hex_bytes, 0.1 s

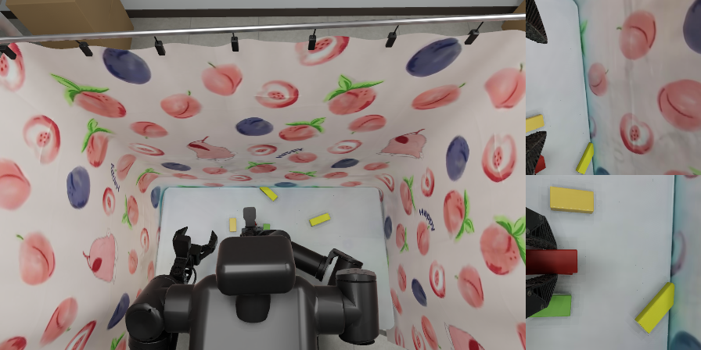R -68 1405 253, -3 93 38, 100 0 6, 29. L -257 1226 233, 12 59 80, 99 -1 -15, 95. Camera 1448, -2 94 34, 100 2 0

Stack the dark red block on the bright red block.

7F67F081B7F17F784FFFF800800800800800800000
